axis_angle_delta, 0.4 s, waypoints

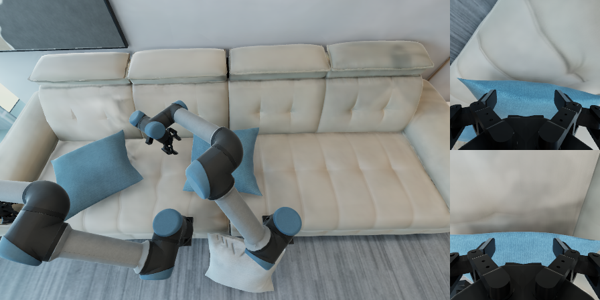R 434 277 562, 0 -48 -88, 99 -9 5, 85. L 96 968 572, 43 -42 -80, 67 74 -3, 85. Camera -186 -12 1516, 53 2 -85, -1 -100 -3

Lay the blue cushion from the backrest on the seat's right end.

right position: -0.1 -1.2 -9.9; rotation: 1.00 0.00 -0.04 10.2; gripper: 8.5
left position: -8.8 -6.2 1.2; rotation: -0.03 0.64 0.77 26.6
